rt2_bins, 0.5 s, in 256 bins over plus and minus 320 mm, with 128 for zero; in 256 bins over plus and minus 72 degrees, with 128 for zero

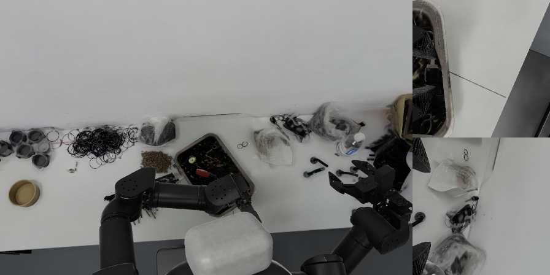R 374 -450 223, 76 30 -58, 36 -93 -1, 92. L 303 -80 58, 0 0 -100, -37 93 0, 37. Camera 78 37 1341, 36 -2 -93, -7 -100 0

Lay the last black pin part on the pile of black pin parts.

0 128 128 128 128 128 128 0 128 128 128 128 128 128 190
